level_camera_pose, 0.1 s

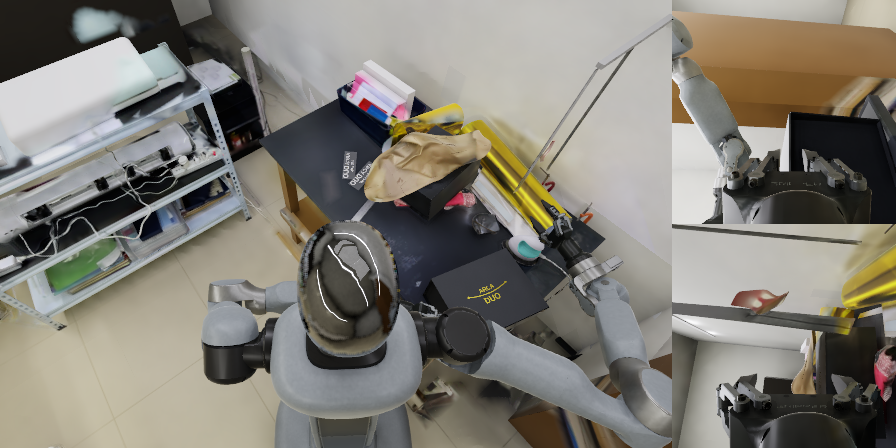R 581 938 629, -36 0 93, 9 100 4, 90. L 324 1080 334, 96 7 -28, -8 100 -3, 27. Camera 1214, -1 85 53, 100 1 0
R645734407464500593509600504090 L581770334596507472492600497027

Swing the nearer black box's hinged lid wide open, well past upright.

R648734408462500592509600504090 L584770331596506472492600496026
